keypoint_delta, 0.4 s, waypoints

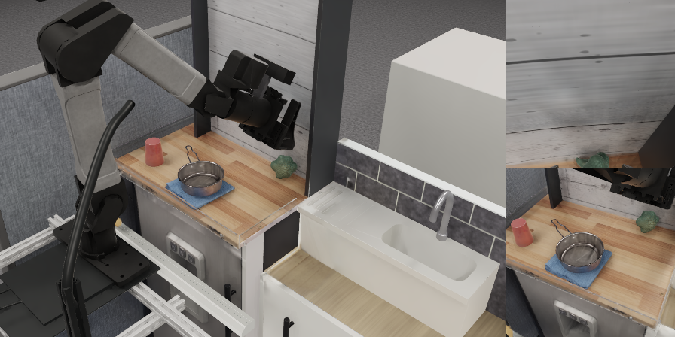R 59 634 1063, 63 50 59, 67 3 -74, 64. Camera 730, 1 55 83, 100 -1 0

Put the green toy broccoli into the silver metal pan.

R505526505501506495500502494
